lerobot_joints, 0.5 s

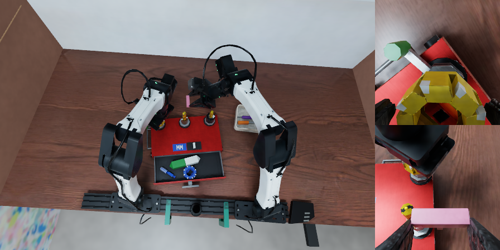R joints 22 122 109 -56 -50 -66, 396 52 198, -8 80 -60, 99 11 2, 45. L joints -16 107 83 -67 -8 -76, 336 190 112, 3 16 -99, 88 -47 -5, 68. Camera -15 52 931, 38 1 -92, 7 -100 1
{"right_j1.pos": 22.5, "right_j2.pos": 122.2, "right_j3.pos": 108.9, "right_j4.pos": -56.1, "right_j5.pos": -50.4, "right_j6.pos": -65.8, "right_grip.pos": 46, "left_j1.pos": -16.3, "left_j2.pos": 106.7, "left_j3.pos": 83.1, "left_j4.pos": -67.2, "left_j5.pos": -8.5, "left_j6.pos": -75.7, "left_grip.pos": 70}

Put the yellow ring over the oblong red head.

{"right_j1.pos": 22.5, "right_j2.pos": 122.2, "right_j3.pos": 108.9, "right_j4.pos": -56.1, "right_j5.pos": -50.4, "right_j6.pos": -65.8, "right_grip.pos": 0, "left_j1.pos": -17.5, "left_j2.pos": 103.2, "left_j3.pos": 87.6, "left_j4.pos": -72.3, "left_j5.pos": -8.6, "left_j6.pos": -74.9, "left_grip.pos": 71}
